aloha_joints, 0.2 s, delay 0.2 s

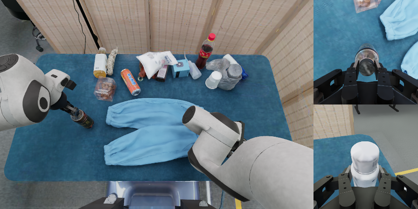R joints 39 4 -33 -151 -53 113 105, 332 -382 129, -24 -79 -57, -96 26 4, 46. L joints 7 -5 5 -140 -3 134 -8, 456 336 183, -2 -5 -100, -40 -91 5, 28. Camera 229 -20 847, 37 0 -93, 2 -100 0
[0.114, -0.079, 0.091, -2.449, -0.046, 2.335, -0.135, 0.33, 0.689, 0.063, -0.581, -2.629, -0.926, 1.971, 1.832, 0.54]

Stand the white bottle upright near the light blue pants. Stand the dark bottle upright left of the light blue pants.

[0.114, -0.095, 0.081, -2.506, 0.010, 2.413, -0.168, 0.00, 0.692, 0.174, -0.574, -2.607, -0.942, 2.020, 1.912, 0.07]
